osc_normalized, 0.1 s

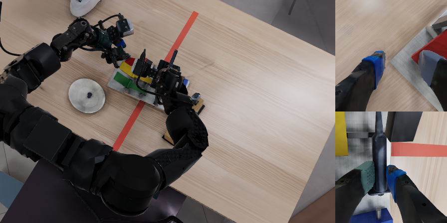R 359 -20 46, 33 32 -89, 93 7 37, 13. L 373 115 37, 32 -43 -84, -64 -75 14, 33. Camera -54 -264 1370, 23 13 -96, 48 -88 0

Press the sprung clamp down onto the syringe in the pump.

[0.000, 0.000, -0.014, 0.003, 0.000, -0.006, 1.00, 0.000, 0.000, 0.000, 0.000, 0.000, 0.000, 0.26]
